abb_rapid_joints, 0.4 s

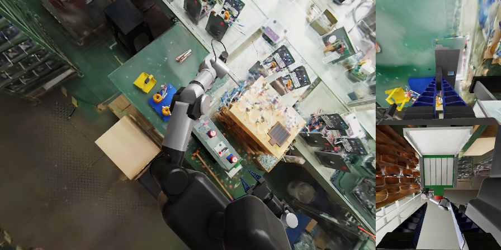R joints 0 -63 9 -105 -142 67 -7, 265 -142 261, 8 97 -24, -100 9 0, 60. L joints 89 167 57 -35 139 68 103, 473 402 133, 0 0 -100, -8 -100 0, 14. Camera 75 312 1058, 18 -4 -98, 71 -68 16
T_ROB_R: MoveAbsJ [0.4,-62.8,8.6,-105.4,-141.6,67.2,-7.5], vmax, fine, tool0;
T_ROB_R: g_MoveTo 59.8;
T_ROB_L: MoveAbsJ [88.8,166.6,57.3,-34.7,138.9,67.9,103.0], vmax, fine, tool0;
T_ROB_L: g_MoveTo 13.9;

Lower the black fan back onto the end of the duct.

T_ROB_R: g_MoveTo 60.3;
T_ROB_L: MoveAbsJ [70.9,152.6,52.6,-62.0,132.1,67.3,91.2], vmax, fine, tool0;
T_ROB_L: g_MoveTo 0.0;
